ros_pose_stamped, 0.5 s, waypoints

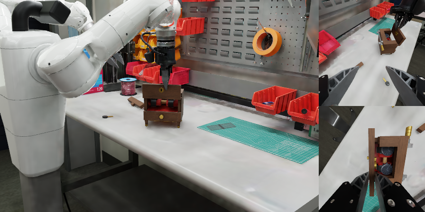R 500 -63 173, 1 -1 -100, 81 59 0, 12. L 493 238 222, 35 -57 -74, -86 -52 0, 68. Camera -434 -978 471, 67 69 -28, 72 -70 0
right_pose: {position: {x: 0.5000, y: -0.0627, z: 0.1726}, orientation: {x: 0.453, y: 0.892, z: -0.004, w: 0.006}}
right_gripper: {position: 0.0116}
left_pose: {position: {x: 0.4925, y: 0.2381, z: 0.2219}, orientation: {x: 0.813, y: -0.458, z: 0.314, w: 0.176}}
left_gripper: {position: 0.0675}

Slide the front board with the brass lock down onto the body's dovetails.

right_pose: {position: {x: 0.5017, y: -0.0645, z: 0.1621}, orientation: {x: 0.453, y: 0.891, z: -0.005, w: 0.010}}
right_gripper: {position: 0.0000}
left_pose: {position: {x: 0.4925, y: 0.2380, z: 0.2219}, orientation: {x: 0.813, y: -0.459, z: 0.314, w: 0.176}}
left_gripper: {position: 0.0667}
